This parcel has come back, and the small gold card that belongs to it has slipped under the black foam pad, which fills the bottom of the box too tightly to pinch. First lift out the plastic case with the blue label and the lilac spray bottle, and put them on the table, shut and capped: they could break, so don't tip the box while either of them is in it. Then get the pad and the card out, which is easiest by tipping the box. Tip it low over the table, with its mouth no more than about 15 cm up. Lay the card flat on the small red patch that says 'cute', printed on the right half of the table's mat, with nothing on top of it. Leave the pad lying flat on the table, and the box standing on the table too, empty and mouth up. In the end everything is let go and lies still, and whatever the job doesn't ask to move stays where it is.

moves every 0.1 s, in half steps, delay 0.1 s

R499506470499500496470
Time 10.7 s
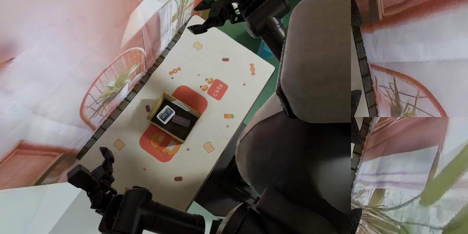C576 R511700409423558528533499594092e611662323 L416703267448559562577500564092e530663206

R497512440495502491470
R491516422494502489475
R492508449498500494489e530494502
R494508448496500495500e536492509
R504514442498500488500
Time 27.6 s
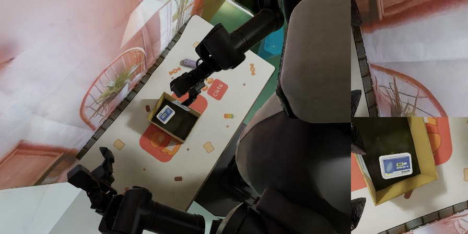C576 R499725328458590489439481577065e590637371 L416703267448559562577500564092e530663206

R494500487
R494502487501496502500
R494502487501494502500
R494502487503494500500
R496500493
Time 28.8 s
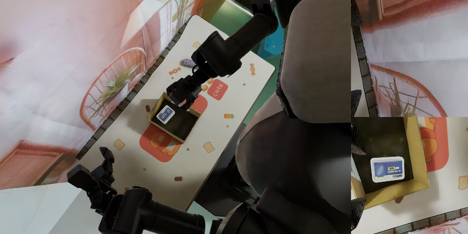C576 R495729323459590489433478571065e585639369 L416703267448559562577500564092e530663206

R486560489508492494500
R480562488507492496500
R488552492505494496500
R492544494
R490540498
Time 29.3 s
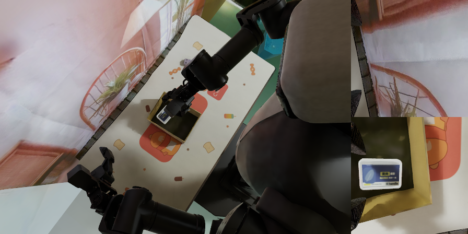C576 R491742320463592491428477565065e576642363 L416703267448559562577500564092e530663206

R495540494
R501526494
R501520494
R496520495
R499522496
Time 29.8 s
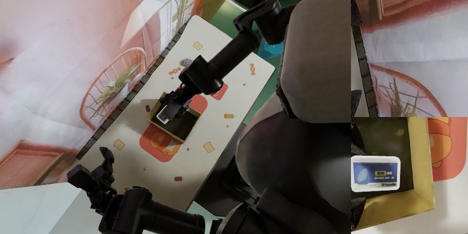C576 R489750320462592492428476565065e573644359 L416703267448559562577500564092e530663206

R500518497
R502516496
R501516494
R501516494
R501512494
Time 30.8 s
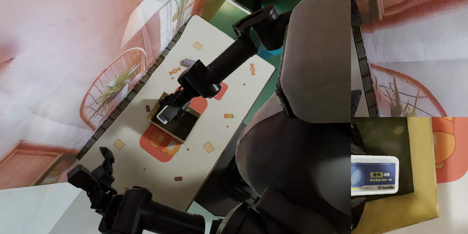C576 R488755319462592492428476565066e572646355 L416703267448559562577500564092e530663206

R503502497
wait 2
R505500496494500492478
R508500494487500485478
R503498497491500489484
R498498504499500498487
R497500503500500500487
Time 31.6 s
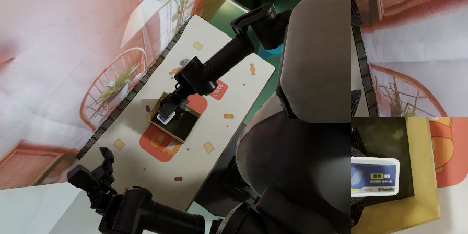C576 R489755318469594486427485566058e570645355 L416703267448559562577500564092e530663206

R498500501500500500487
hold
hold
hold
R502468499 L500500500500500500460
R506438495 L500500500500500500460
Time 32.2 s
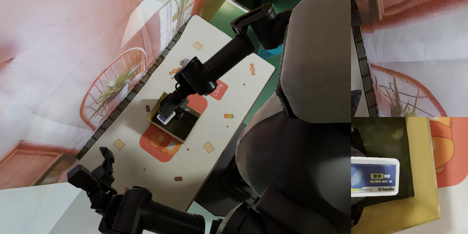C576 R490755318470594486426486566058e571645356 L416703267448559562577500564090e530663205

R499424493 L500500500500500500460e491494474
R493452495 L500500500500500500469e489492465
R497454497 L524508501498498501483
R506438498 L548512515500494500491
R499422493 L562516522502492499500
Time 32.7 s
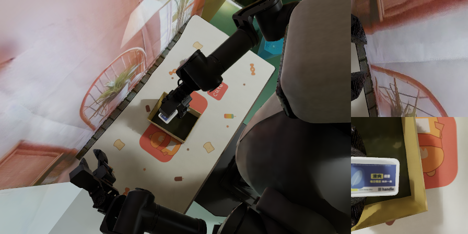C576 R492741317470594486426486566058e573642361 L418704267447559561575501566040e532662202

R493450495 L537508514e522490464
R503458516500506503490 L540508514503496500500e520486455
R515450534501514502490 L549512509498494501500
R511444535501514502490 L565518522503494497500
R513464544498518501490 L562514522503492497500e542484476
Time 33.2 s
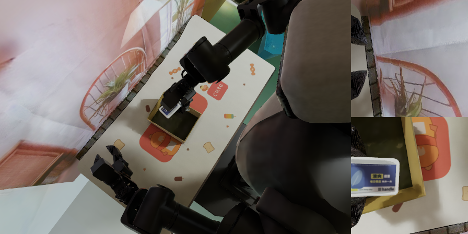C576 R494727320469594489430485570058e577639365 L430706271442558558571501570038e543660200

R515484563498524501490 L562514519502492499500e539482466
R521496573500526500490 L564516518500494500500
R519498567500526500490 L565518519502494499500
R520498569500526500490 L566518521503492497500e535480474
R520498569498526501490 L565518519503492497500e526478466
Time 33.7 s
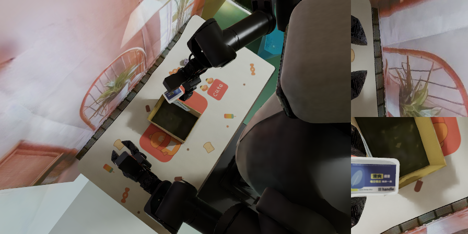C576 R499724336467594495446485583058e586640368 L443709275437556554566501576038e555657198

R519500570500526500490 L566520518502494499500
R520502572500526500490 L569520518502492499500
R519504570500526500490 L569520518502492496500e520480474
R521516570500526500490 L569524518503492495500e509480464
R519528564500524500490 L569524518500494497500
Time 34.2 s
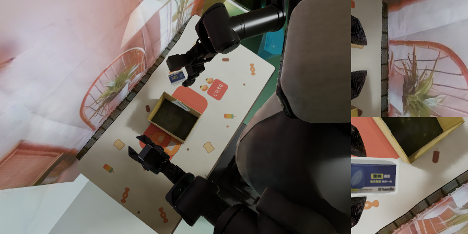C576 R503724353466594503467485593058e595641368 L457711279432554549559502580038e563652194

R521532560500522500490 L571526517501494494500
R515546544500516500490 L569526518502494493500e506486479
R514562535500512500490 L569528518502492496500e495490475
R514562527500510497490 L566530518
R510564510 L571534520499498493500
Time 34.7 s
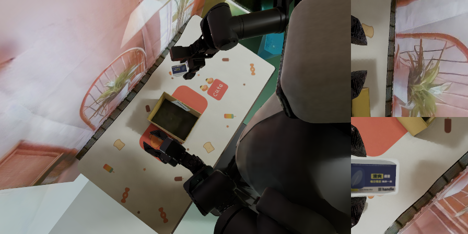C576 R506734365466594508481485597058e600643366 L469714284428552546555501584038e566649191

R501564502 L562532516499494496500e488500489
R506562498 L559530519501496494500e479504484
R506538498 L540524508
R503528497 L531520503
R499530498 L530522502499496496500e469508484
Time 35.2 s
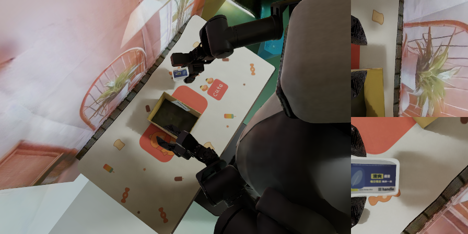C576 R508749367467594509483485597058e598646363 L482719290429553546555501584038e565649191

R502530499 L532524505498496494500e459512482
R502524499 L527522504
R500520500 L524518501
R500518500 L521520494e469506484
R500516500 L519518495e459508482
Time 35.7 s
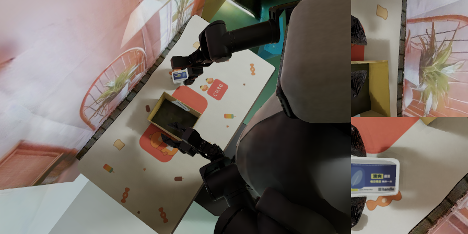C576 R508755367467594509483485597058e596647361 L486721293428553545554500584038e561651190

R499514498 L519518495
R499514498 L521518494
R499510498 L517520489
R500504500 L511516488e474504487
L509514485e473502486
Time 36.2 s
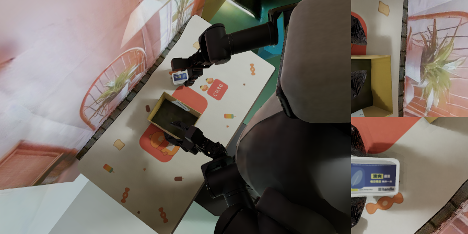C576 R508758367468594509483485597058e595648360 L489722295428553546554500584038e557653189

L507514486
L507516484
L507514484
L505510488
L505506493
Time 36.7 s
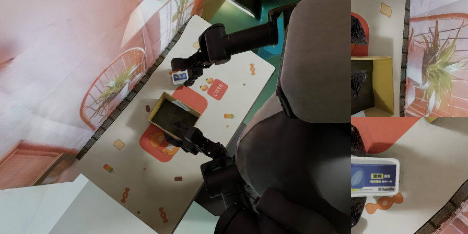C576 R508758367468594509483485597058e595648360 L489723294428554545553500585038e554653188

L503504495
L502502496
hold
hold
hold
R500500500500500500514
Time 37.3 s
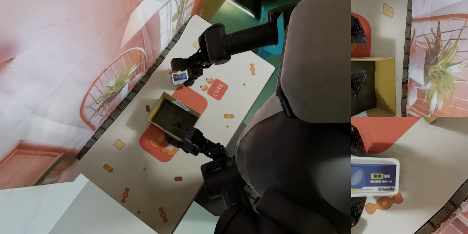C576 R508758367467594509483485597058e595648360 L489723293429555544553500585038e554653188

R500500500500500500513
R500500500500500500510
hold
hold
hold
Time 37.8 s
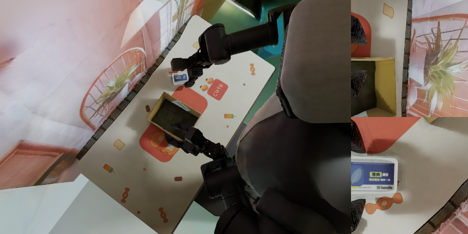C576 R508758367467594509483485597069e596648360 L489724293429555544553500585038e553653188

hold
R503470500 L497510503
R504440499 L495520504
R501436504 L494520505
R511440507497502503500 L489520506e472512507
R525438508496506501500 L488522507e468514508
R525444515498506501500 L491518508
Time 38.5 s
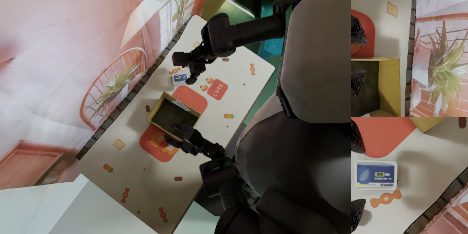C576 R509746365467594507483487598069e600645364 L489728293429555544552500585038e552654189

R531452516494508502500 L492518506
R545458520490510500500 L492520506
R546464527491510502500 L492518506
R527478517496506501500e531492500 L494510505e475508505
R524486511494506499500e524496498 L494508505e471508503
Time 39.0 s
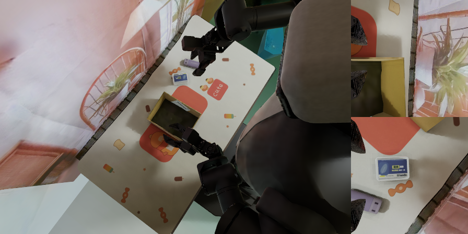C576 R518734370466594504491493599069e611639368 L487733294429555544553501585038e549656191

R521484506493506501500 L492506506
R524484514496506501500 L495508504
R519486510 L495506504
R516490507497504500500 L495506504
R514490507 L497504505e481506505
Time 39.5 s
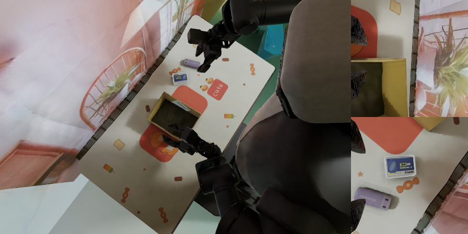C576 R523730372466594501495498600069e617637368 L486736294429555544553501585038e545657192

R513490510497504500500 L497504505e477506503
R515490509 L495502504
R515492509498502501500 L495502504
R511494504 L497502503
R507498502 L497500503
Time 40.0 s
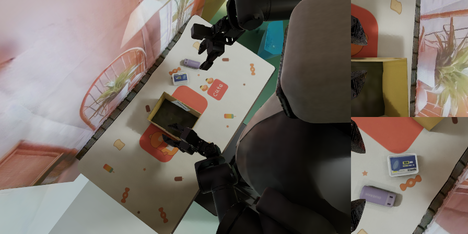C576 R526728374465594500498500600069e620635369 L486737295429555544553501585038e542658192

L498500504
L498498504
L498498504
hold
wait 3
L500500500500498500461
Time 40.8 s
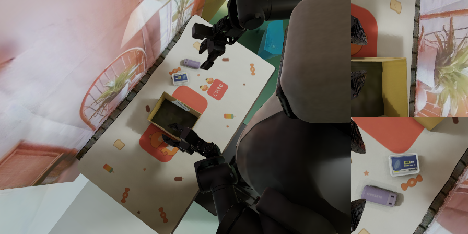C576 R526728374465594500498500600069e620634369 L486737295429555544553500585038e542658193

L500500500500498500461
L500500500500500500473
L499500498500500500492
hold
hold
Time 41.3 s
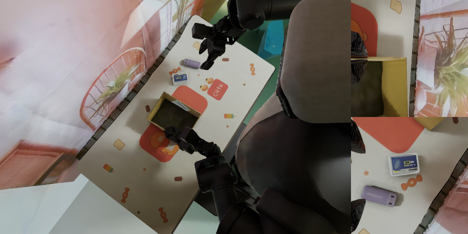C576 R526728374465594500498500600069e620634369 L486737295429555544553500585003e543658193

hold
L504468505493510511497
L510436510486520521497
L514436514486526524497
L517452514488528523497
L516460513488526523497
L514460514488526523497
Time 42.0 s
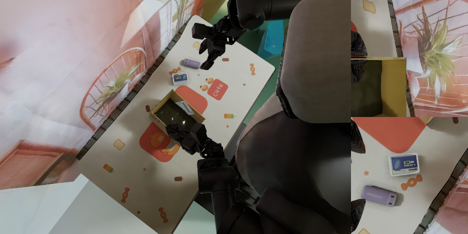C576 R526728374465594500498500600069e620634369 L488725297428547552566521572003e537656187

L515462516488526523497
L514464514487526526497
L515468516487526526497
L517470514489524524497
L517472514490524526497
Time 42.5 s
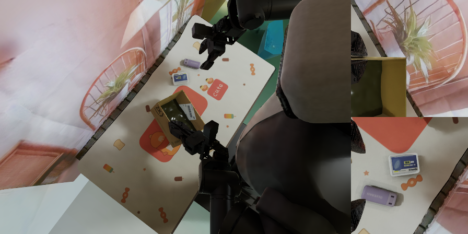C576 R526728374465594500498500600069e620634369 L492717300432538563573546551003e529654183

L517476514489524527497
L516480513490524529497e483496495
L517480514492524528497e485496497
L516490510490520529497
L514492511491520530497
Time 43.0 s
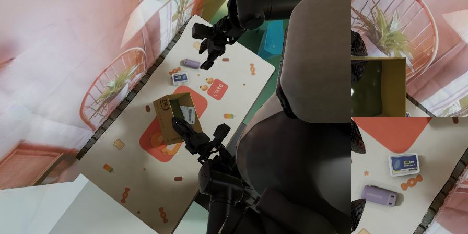C576 R526728374465594500498500600069e620634369 L496711304438527574566568530003e523653182

L517496512491522530497
L517498512491522530497
L517504512491520530497
L516506513493518532497
L516510513493518532497
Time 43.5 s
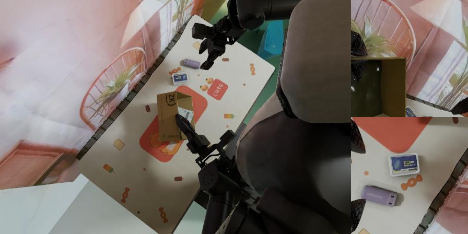C576 R526728374465594500498500600069e620634369 L499710306446518582550585515003e518653183

L516514513495518532497
L517518514495518532497
L517522514495518532497
L517522514497516534497
L516526513498516535497
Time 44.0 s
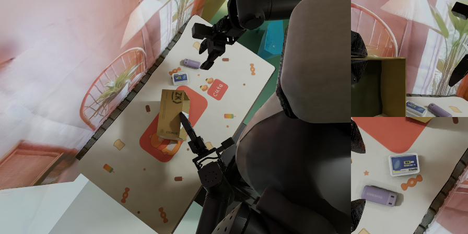C576 R526728374465594500498500600069e620634369 L503714309457506590520598503003e515655189

L519526513498516535497
L517524514499514537497
L517510514501512536497
L516502513498510535497
L514496507494504536497
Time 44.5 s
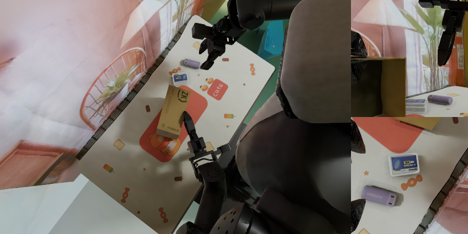C576 R526728374465594500498500600069e620634369 L507719312469495595487599501003e516659198

L514494501491500536497
L516494500489498534497
L513498500489498534497
L491500508491498536497
L465500514491498536497
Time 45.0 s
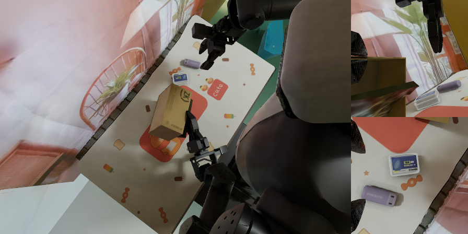C576 R526728374465594500498500600069e620634369 L509718312470493595457590493003e518660201

L434474523491498533497
L419450527491498530497
L449460516498500517497
L484484505e494496492
L506498501
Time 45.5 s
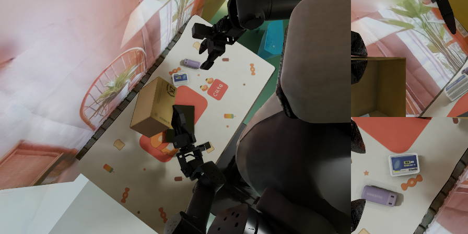C576 R526728374465594500498500600069e620634369 L496712317471493595435575486003e510659204

hold
hold
hold
hold
L482492478500498490497
L465484457501496479497
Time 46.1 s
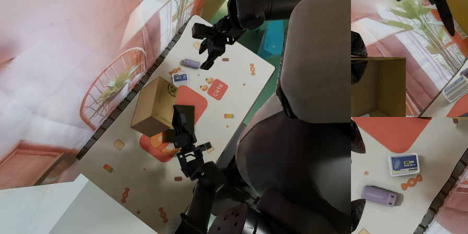C576 R526728374465594500498500600069e620634369 L496711316471493595437576486003e510658202

L453482443502496477497
L472486466503498487497
L472490466501498486497
L465490454502498477497
L452488441501496479497
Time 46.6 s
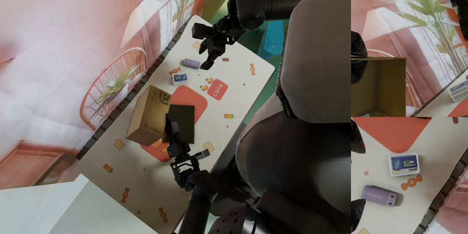C576 R526728374465594500498500600069e620634369 L487709305468498595452587486003e504652190

L471490464501498489497
L474492465503498487497
L464496452502498480497
L451496440501496479497
L468494464501498489497
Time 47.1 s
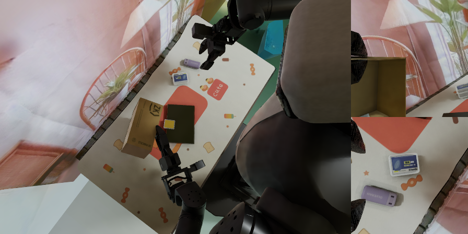C576 R526728374465594500498500600069e620634369 L478708293465503594468594486003e498643180

L472496466501498489497
L465500454502496480497
L452500441501496479497
L471498464501498486497
L471498464501498489497
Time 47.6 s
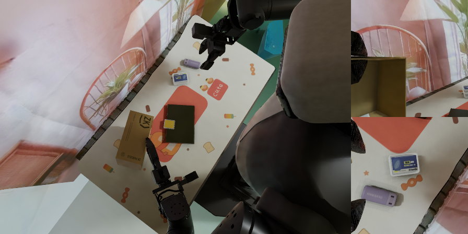C576 R526728374465594500498500600069e620634369 L469708281463507593484598486003e494634173

L465502454504496479497
L451504440501494479497
L468500464500498490497
L468498464501496486497
L462500454506492472497e496470483
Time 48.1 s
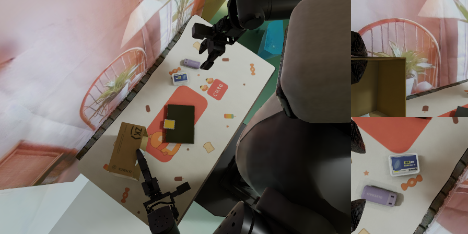C576 R526728374465594500498500600069e620634369 L461709271461512591501599487003e491626169

L461498459502494480497e497474484
L464502459502492480497
L463506455504490471497
L456510446505488468497
L455512449505488468497
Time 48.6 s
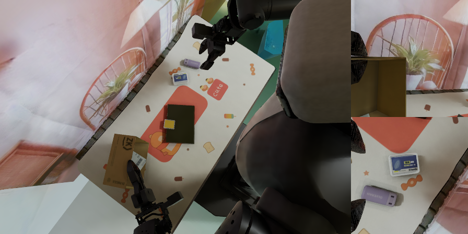C576 R526728374465594500498500600069e620634369 L454710261459518589524597491003e490621167

L463508461505488468497
L469504471506486469497
L481496487506486469497
L492494496506486469497
L498494501507486468497
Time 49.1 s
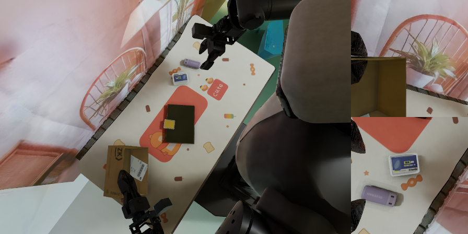C576 R526728374465594500498500600069e620634369 L446712252454529584556583502003e489617166

L503500500509486467497
L500502500509484467497
L500506500507484468497
L501510502509484470497
L502516499509482470497
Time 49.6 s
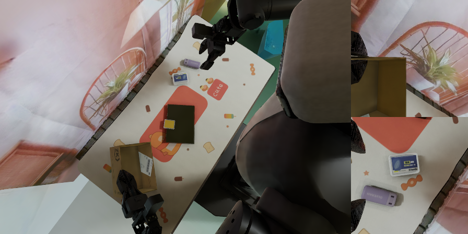C576 R526728374465594500498500600069e620634369 L445714251452537579577561518003e488615165

L503520500509482470497
L505522503509482470497
L504526502509482470497
L504530502510482468497
L503534500510480471497
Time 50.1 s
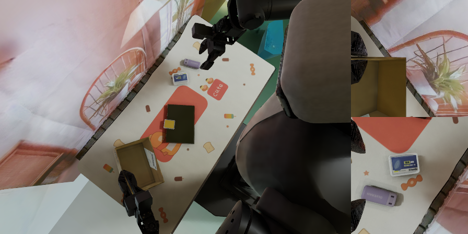C576 R526728374465594500498500600069e620634369 L445720251450546574586535536003e489617165

L501536502510478471497
L503538503510480471497
L503534503508482475497
L500522503506488485497
L500518503505492491497
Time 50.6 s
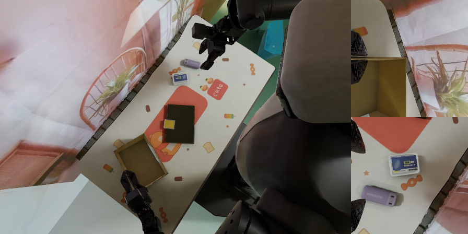C576 R526728374465594500498500600069e620634369 L445729251450553568584510554003e491623167

L497518500505492491497
L498516501506492492497
L498512501505494493497e516518500
L500514500505494493497
L494512499503492495497
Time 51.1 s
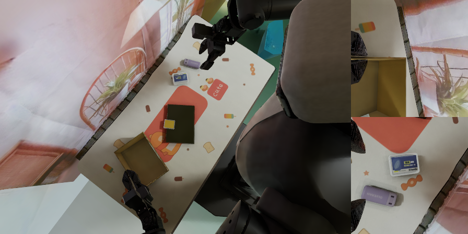C576 R526728374465594500498500600069e620634369 L446734251450554567581501559003e494626168

L497512503503494495497
L497508503505498496497
hold
L497498500
L498496501
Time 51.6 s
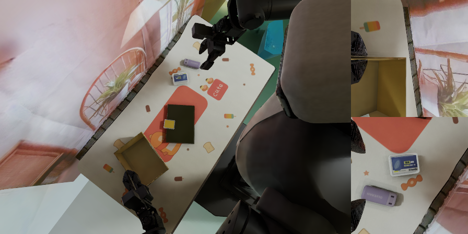C576 R526728374465594500498500600069e620634369 L446736251450555567579497561003e495629168

hold
hold
hold
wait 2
R490504472500502500496 L500500500500500500527
R480508444500504500500 L500500500500500500527
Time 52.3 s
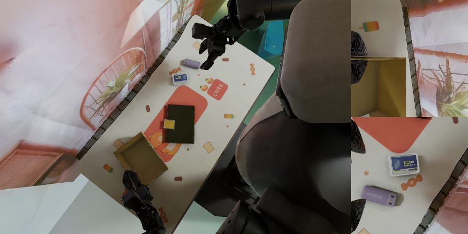C576 R526728374466594500498499600069e620635369 L445736251450554567579497561005e495629168

R472510425497504503500 L500500500500500500522
R474510431 L500502500500500500509
R474510431498504504500
R476508429
R479510427498504501500 L503480497
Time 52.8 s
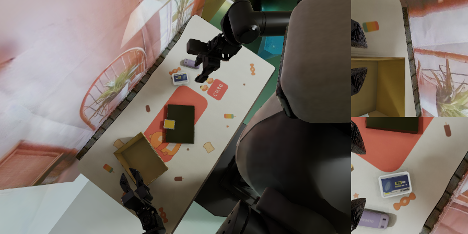C576 R520730358464593502502499600066e616645360 L445736251450554567579497561029e495628168

R474510431 L506462492
R473510426497502503500 L507456489
R476510429497504503500 L508456488
R479512427 L510454490
R479512430498504501500e481520467 L510458490
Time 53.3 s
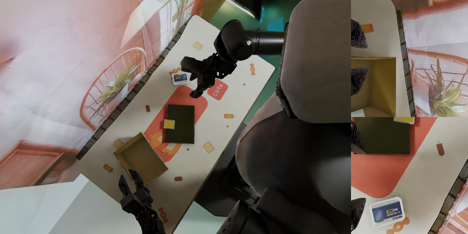C576 R514733341463593503506499600066e611654349 L446726249449554567579497561029e492620165

R477512431e482518468 L510458490
R477512428498502501500 L510456490
R474510431500504503500 L510456490
R480512431 L506476492
R479512427498502501500 L503496495
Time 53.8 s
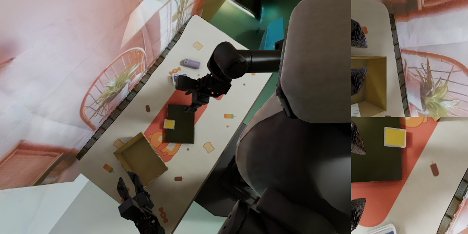C576 R508735325461592505509499600066e606659339 L448715247449554568579497561029e489609162

R480510434497504503500 L503502497
R489508458
R491506466e488502492
R487506469e486502493
R488504463501500502500
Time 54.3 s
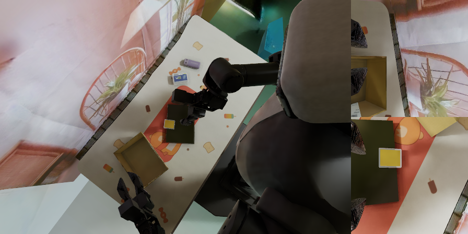C576 R504737313461592505512500599066e603661331 L448715247450554568579497561029e489608162

R490504472
R493504475
R495504481
R495502484498502501500e492500506
R495502484e492498509
